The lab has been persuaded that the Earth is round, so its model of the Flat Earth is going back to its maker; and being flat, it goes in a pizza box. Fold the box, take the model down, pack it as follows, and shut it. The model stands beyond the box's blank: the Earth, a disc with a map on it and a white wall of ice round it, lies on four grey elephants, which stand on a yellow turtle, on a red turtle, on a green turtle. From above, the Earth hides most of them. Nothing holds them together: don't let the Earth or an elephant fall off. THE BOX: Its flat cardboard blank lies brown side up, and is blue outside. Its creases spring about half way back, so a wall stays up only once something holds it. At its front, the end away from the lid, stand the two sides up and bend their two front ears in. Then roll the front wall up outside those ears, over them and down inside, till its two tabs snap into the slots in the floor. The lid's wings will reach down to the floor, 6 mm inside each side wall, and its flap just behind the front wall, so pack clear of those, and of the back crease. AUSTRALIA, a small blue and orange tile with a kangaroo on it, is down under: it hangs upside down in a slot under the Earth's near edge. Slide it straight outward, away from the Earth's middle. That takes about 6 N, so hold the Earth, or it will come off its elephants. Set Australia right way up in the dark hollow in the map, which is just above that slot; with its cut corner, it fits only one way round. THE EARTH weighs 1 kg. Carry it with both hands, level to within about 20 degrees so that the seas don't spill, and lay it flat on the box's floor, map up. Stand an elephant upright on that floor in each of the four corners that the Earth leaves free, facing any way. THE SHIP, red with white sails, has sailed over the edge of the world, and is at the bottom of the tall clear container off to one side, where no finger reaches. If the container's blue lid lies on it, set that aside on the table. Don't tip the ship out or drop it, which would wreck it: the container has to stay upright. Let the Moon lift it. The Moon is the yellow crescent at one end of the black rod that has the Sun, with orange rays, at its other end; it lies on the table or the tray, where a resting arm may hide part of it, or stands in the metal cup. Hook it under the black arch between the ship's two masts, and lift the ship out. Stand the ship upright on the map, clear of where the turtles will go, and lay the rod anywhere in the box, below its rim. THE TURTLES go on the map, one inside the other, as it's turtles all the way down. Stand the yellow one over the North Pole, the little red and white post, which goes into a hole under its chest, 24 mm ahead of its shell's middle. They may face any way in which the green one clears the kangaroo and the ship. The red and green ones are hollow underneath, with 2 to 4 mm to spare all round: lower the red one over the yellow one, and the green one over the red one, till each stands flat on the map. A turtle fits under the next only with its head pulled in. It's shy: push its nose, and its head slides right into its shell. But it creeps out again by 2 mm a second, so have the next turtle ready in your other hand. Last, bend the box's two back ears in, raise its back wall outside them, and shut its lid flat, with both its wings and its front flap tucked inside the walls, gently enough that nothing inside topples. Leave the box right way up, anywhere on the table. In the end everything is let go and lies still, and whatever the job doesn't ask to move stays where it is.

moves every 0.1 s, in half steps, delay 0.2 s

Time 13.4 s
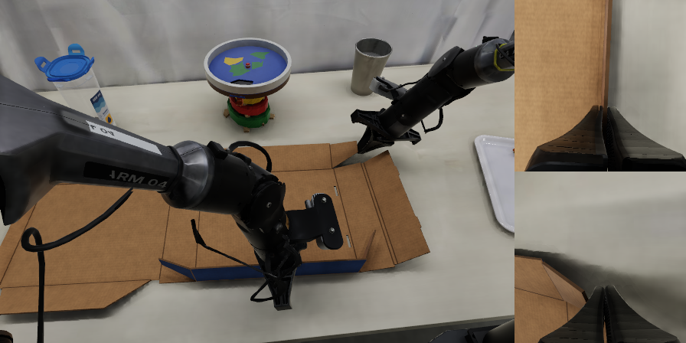C550 R555633370454588510589545504000 L513629303525597505505504400002

R453464486 L489512491495500506498
R469474491 L489512493495500506498
R486484497 L489512491495500506498
R526494506 L489512491495500506498
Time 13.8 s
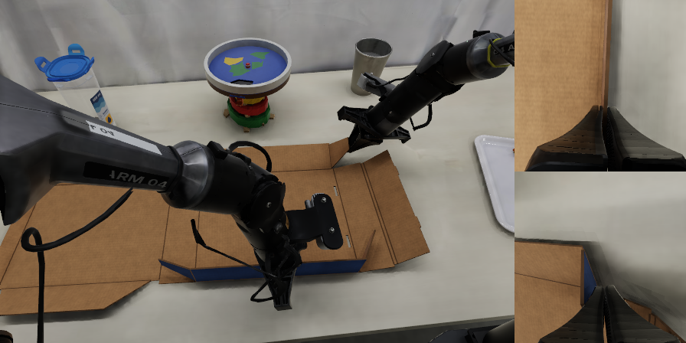C550 R547628367454588509589546503000 L513629303525597505505504400002

R551498511 L489512493495500506498
R549498510 L489512491495500506498
R549500508503500494516 L489512491495500506498
R544502504501498490516 L489512491495500506498
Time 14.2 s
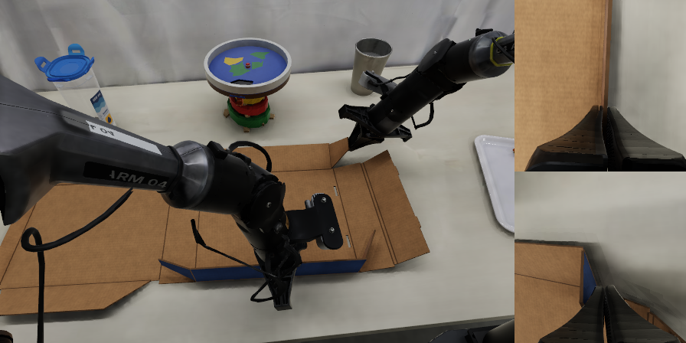C550 R550628368454588511589546503000 L513629303525597505505504400002

R542504502501498488511 L489512493495500506498
R538504503501500488500 L489512491495500506498
R528502502501500492500 L489512491495500506498
R524500504501502490521 L489512493495500506498
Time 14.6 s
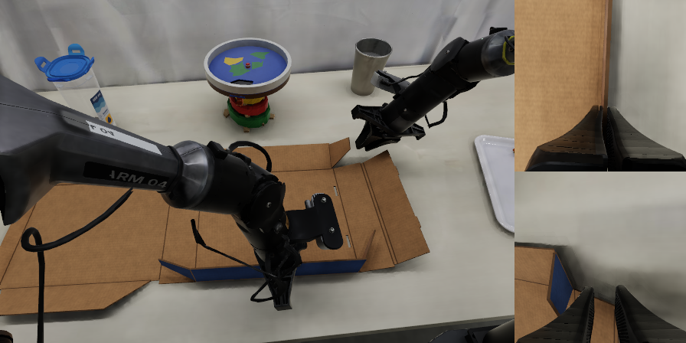C550 R557629368458590511591541504015 L513629303525597505505504400002

R524500506501502490521 L489512491495500506498
R526502504501502488510 L489512491495500506498
R526502506501502486500 L489512493495500506498
R526502506503502486500 L489512493495500506498
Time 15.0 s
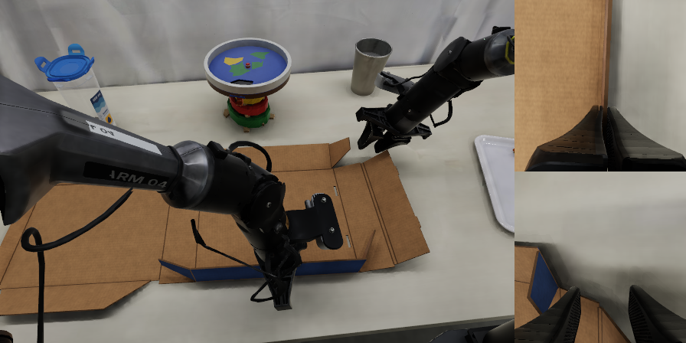C550 R560630368462592510592538504035 L513629303525597505505504400002

R520500506503502488500 L489512493495500506498
R514498505503502492500 L489512491495500506498
R509496507 L489512491495500506498
R505494509 L489512491495500506498
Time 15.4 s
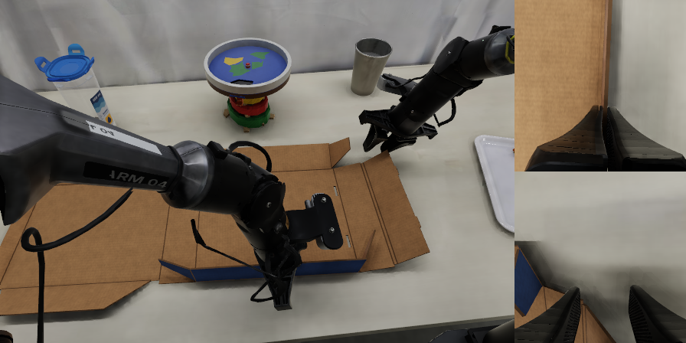C550 R563631368468594509595532504035 L513629303525597505505504400002

R505494509 L489512493495500506498
R505494509 L489512493495500506498
R503494508 L489512491495500506498
R503494506 L489512491495500506498
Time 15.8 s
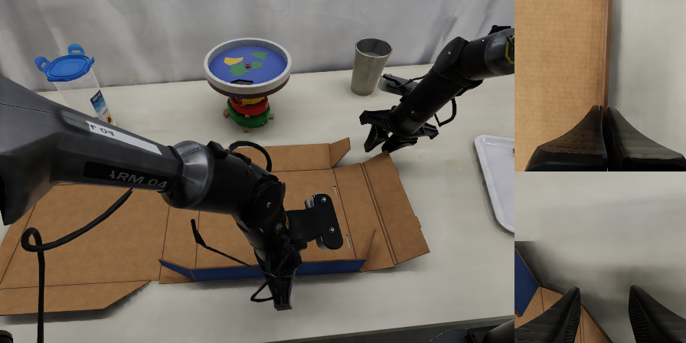C550 R563631368468594509595532503035 L513629303525597505505504400002

R502494504 L489512493495500506498
R500496502 L489512493495500506498
R500496502 L489512493495500506498
R500496502 L489512491495500506498
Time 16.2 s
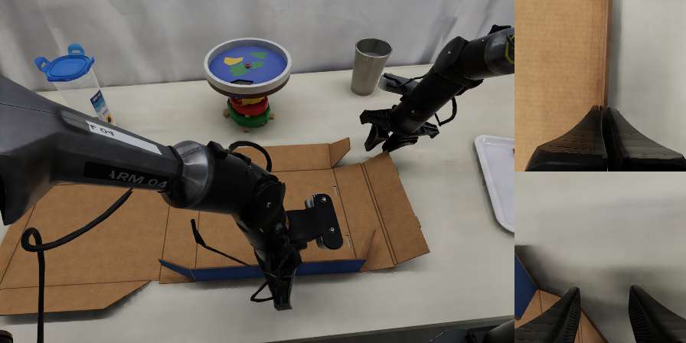C550 R564631369469594511595531503035 L513629303525597505505504400002

L489512491495500506498
L489512491495500506498
L489512493495500506498
L489512493495500506498
L489512491495500506498
R500500474 L489512491495500506498
R499502448 L489512493495500506498
R499506422500498500500 L489512493495500506498
R496510411 L489512491495500506498
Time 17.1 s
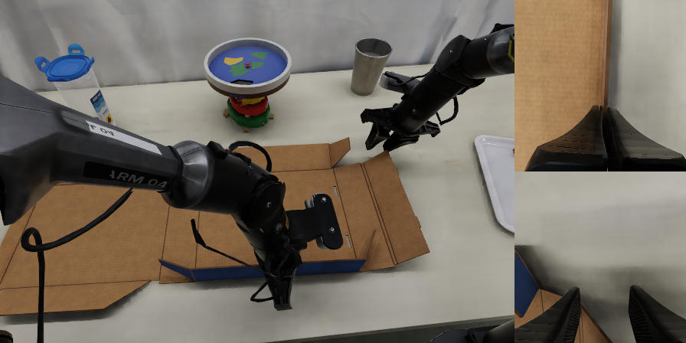C550 R564630367469594512595531503035 L513629303525597505505504400002

R486500427498496502485 L489512491495500506498
R479492446498496502485 L489512491495500506498
R469480469498498496477 L489512493495500506498
R464476479499500490484 L489512493495500506498
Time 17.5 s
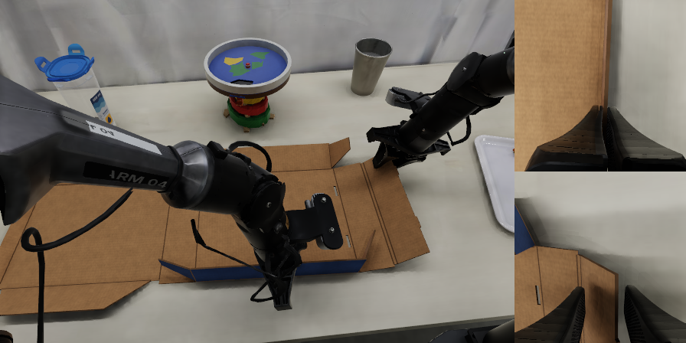C550 R564629355469594511595530504025 L513629303525597505505504400002

R464486479496502474489 L489512493497500506498
R474494482495500461500 L489512493
R481500484496502451500 L491512493
R483502484496502449500 L490512495
